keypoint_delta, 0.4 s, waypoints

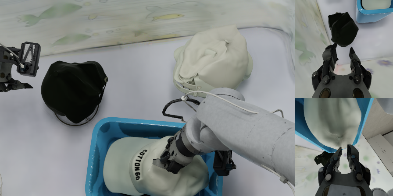R 38 1012 123, -41 88 -22, -20 -32 -93, 16. L -280 976 320, 53 85 4, -12 12 -99, 36. Camera 1269, 0 96 26, 100 0 0

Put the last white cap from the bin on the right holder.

R507406508494496498497507529 L500500500500501495501500504
